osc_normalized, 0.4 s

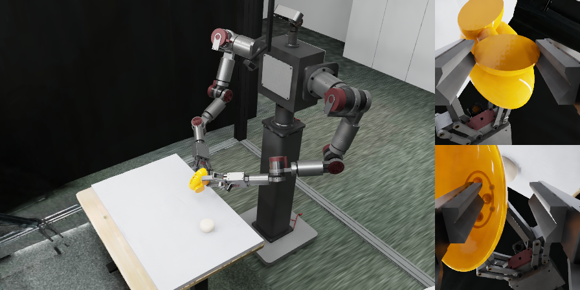R 458 9 107, 41 82 -39, -82 16 -54, 41. L 478 62 139, 63 -73 -26, 48 11 87, 51. Camera 1247 1303 1346, -46 -68 -56, -83 56 0

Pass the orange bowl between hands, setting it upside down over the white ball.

[-0.128, -0.349, 0.153, 0.004, 0.003, -0.001, -0.01, 0.087, 0.083, -0.039, 0.475, -0.255, -0.227, 0.75]
